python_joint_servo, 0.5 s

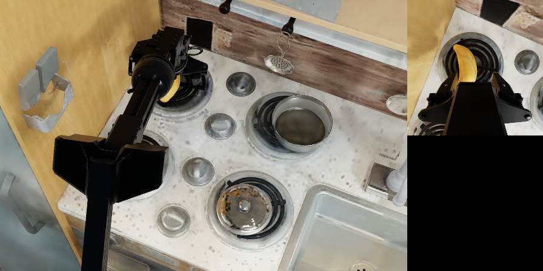R joints 16 51 -27 4 45 -11, 491 143 62, 35 13 -93, 41 -91 2, 52. Camera -28 -149 864, 47 22 -86, 43 -90 0
arm.servo_j([0.272, 0.890, -0.463, 0.070, 0.783, -0.189])
arm.gripper.move(0.052)

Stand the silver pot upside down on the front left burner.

arm.servo_j([0.084, 0.671, 0.113, -0.013, -0.101, -0.069])
arm.gripper.move(0.033)
